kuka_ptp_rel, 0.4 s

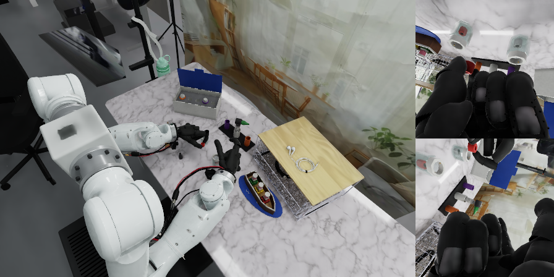R joints -109 -80 84 -114 -16 5 19, 408 -53 228, 25 95 21, -90 15 41, 57, tips -16 -110 196, 7 -171 202, 11 -119 114, 15 -111 103, 21 -115 96. L joints 107 -69 -65 -113 64 20 -9, 395 61 115, 23 -66 -72, 94 33 0, 15, tips -22 143 198, -16 156 197, -11 118 119, -7 114 105, 2 117 92. Camera 42 -428 964, 37 47 -80, 79 -61 0

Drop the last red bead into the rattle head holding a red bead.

R: GRIP(60.0)
L: PTP_REL {A1 -6.85, A2 -4.61, A3 4.61, A4 5.41, A5 2.94, A6 0.84, A7 -2.44}
L: GRIP(0.0)
